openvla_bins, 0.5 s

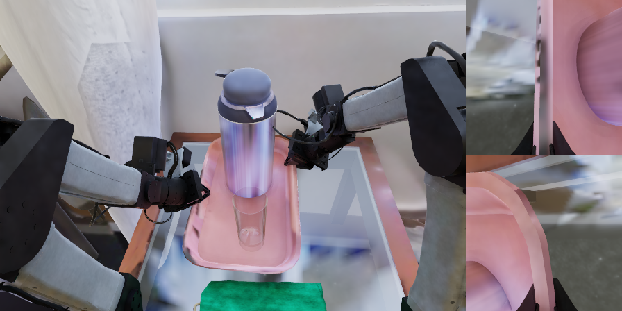R 147 17 727, -43 36 83, 86 44 25, 8. L -71 90 671, 54 14 83, 80 -39 -46, 8. Camera 558, -6 -71 -70

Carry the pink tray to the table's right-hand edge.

128 128 129 129 128 128 0 128 126 128 130 128 128 0
